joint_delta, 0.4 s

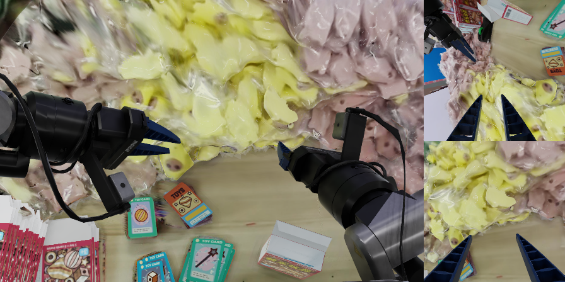R joints -6 -24 9 -134 164 -76 128, 421 -160 225, 72 21 -66, -5 -93 -35, 68. L joints -67 75 -66 -101 -46 -43 60, 405 75 308, 9 -78 -62, -18 60 -78, 29. Camera 137 14 906, 41 -2 -91, -4 -100 0

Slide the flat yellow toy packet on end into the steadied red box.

R370585529634634439659522 L500500500500500500500499
